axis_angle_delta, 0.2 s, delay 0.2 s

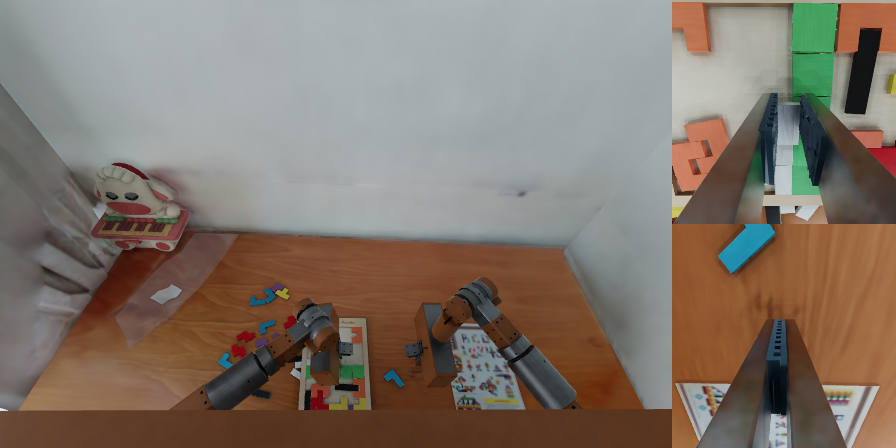R 325 -212 57, 1 3 -100, 100 0 1, 0. L 334 0 38, 0 -21 -98, -100 1 0, 13. Base. Camera 58 -1 885, 66 0 -75, 0 -100 0

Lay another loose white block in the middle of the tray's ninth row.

right position: 0.0 0.0 0.0
left position: 0.1 -0.4 -0.9; rotation: 0.00 0.20 -0.98 0.3; gripper: 0.0
base: 0.0 0.0 0.0
